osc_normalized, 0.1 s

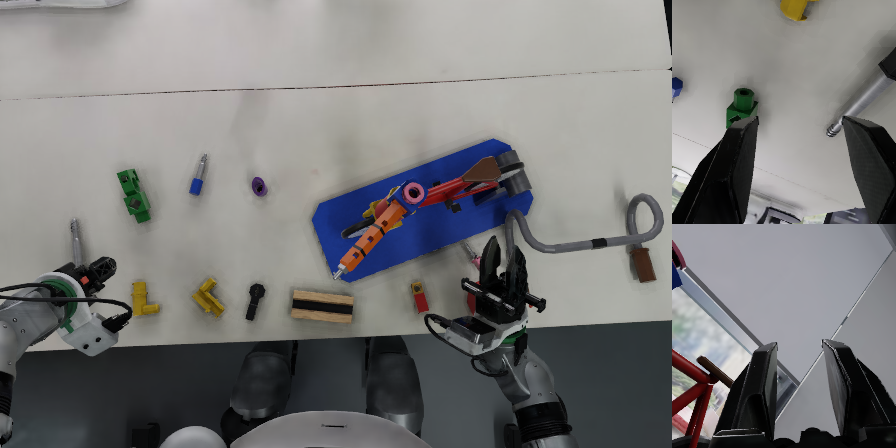R 249 -195 200, 72 15 67, -44 -65 62, 23. L 216 336 84, 38 -2 -93, -47 86 -21, 44. Camera 176 -7 862, 15 2 -99, 3 -100 -1

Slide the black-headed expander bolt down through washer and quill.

[0.000, 0.000, 0.000, 0.000, 0.000, 0.000, 0.41, -0.032, 0.036, -0.028, 0.031, 0.038, -0.072, -0.09]
